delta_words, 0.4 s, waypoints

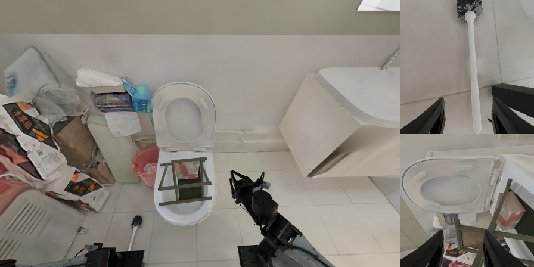R 146 614 312, -37 21 91, 1 97 -22, 45. L -490 1094 75, 38 81 45, 92 -40 -5, 51. Camera 1250, 1 74 67, 100 -1 0

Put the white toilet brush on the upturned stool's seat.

R right 0 tipaway 0 open 1 L right 25 down 39 near 7 ccw 2 tipright 1 close 1
